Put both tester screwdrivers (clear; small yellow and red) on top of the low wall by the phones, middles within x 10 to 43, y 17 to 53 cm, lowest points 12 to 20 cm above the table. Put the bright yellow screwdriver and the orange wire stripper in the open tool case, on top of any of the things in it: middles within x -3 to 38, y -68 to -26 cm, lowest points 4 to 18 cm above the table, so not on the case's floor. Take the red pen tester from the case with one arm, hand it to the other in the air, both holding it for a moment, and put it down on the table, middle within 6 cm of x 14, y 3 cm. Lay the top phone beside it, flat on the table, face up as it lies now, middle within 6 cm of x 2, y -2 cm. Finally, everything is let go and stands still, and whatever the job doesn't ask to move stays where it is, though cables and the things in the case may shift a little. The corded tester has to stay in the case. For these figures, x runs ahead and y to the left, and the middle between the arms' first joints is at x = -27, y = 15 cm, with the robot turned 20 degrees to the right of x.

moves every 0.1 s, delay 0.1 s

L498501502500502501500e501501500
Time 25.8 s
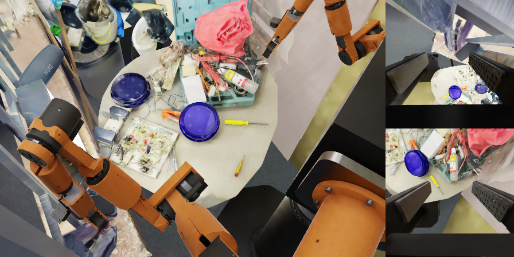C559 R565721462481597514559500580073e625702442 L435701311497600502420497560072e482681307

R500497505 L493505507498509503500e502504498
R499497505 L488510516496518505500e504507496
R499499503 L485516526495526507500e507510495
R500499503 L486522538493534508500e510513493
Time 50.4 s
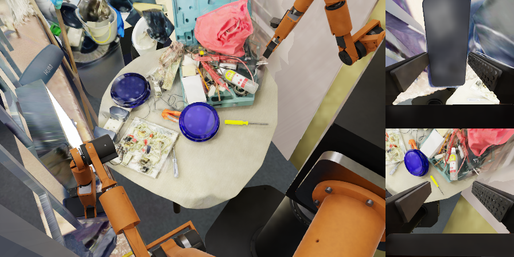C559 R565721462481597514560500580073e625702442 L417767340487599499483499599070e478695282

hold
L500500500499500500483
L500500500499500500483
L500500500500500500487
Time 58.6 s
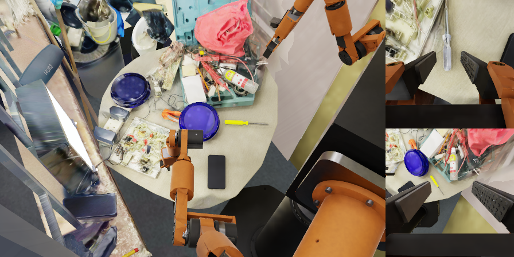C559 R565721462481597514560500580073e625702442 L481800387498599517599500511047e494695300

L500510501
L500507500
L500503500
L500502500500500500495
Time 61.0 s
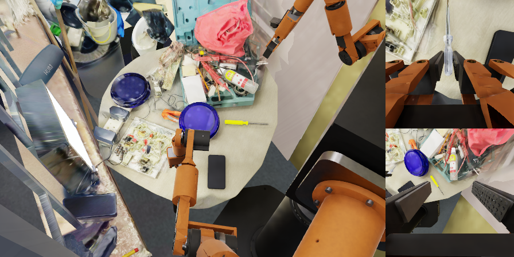C559 R565721462481597514560500580073e625702442 L486793384498599516599500513016e494699294

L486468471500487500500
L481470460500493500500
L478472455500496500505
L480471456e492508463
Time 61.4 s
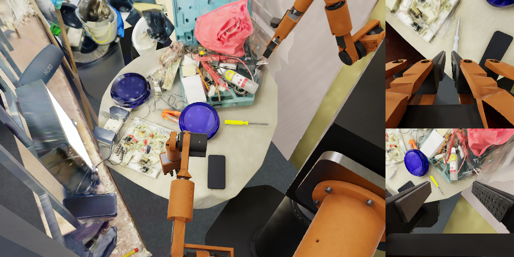C559 R565721462481597514560500580073e625702442 L479779371495599516596500529011e492703282

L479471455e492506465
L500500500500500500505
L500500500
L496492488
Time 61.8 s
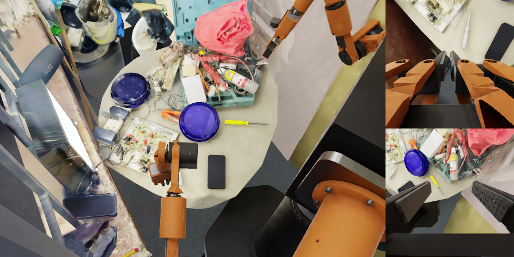C559 R565721462481597514560500580073e625702442 L474773361496599516596499529006e489705273

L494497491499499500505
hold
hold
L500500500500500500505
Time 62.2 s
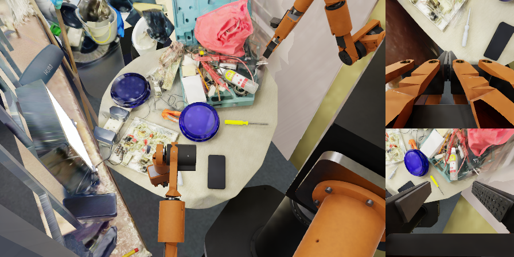C559 R565721462481597514560500580073e625702442 L473771359496599516595499530000e489705271

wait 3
L500500500500500500540
L500500500500500500540
L500500500500500500540
L500500500500500500523
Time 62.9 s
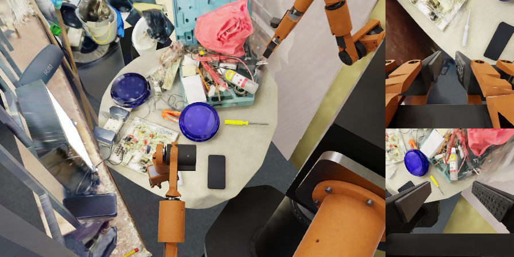C559 R565721462481597514560500580073e625702442 L473771359496599516595499530033e489705271

L500500500500500500510
hold
hold
hold
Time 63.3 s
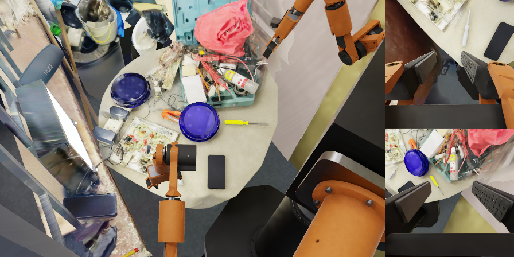C559 R565721462481597514560500580073e625702442 L473771359496599516595499530047e489705271

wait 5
L501504503e502500503
L503513512499501500500e505499511
L507524521499503500500e509498520
L511531529499504500500e513497527
L515534530498505499500e515495532
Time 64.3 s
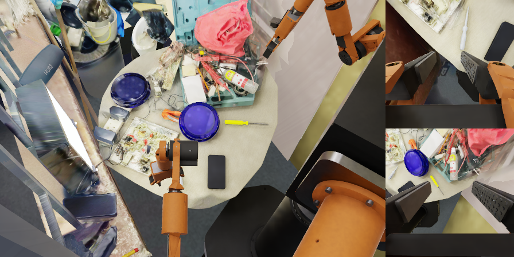C559 R565721462481597514560500580073e625702442 L476779365496599514596500527047e492704277

L518533530499506499500e516493533
L519530525499506500500e515493529
L516523518499505500500e512493524
L510513512499503500500e507495515
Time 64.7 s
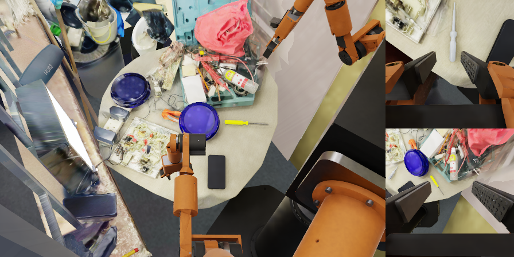C559 R565721462481597514560500580073e625702442 L483792375498599512598499519047e498702289

L504505505e502497507
hold
hold
hold
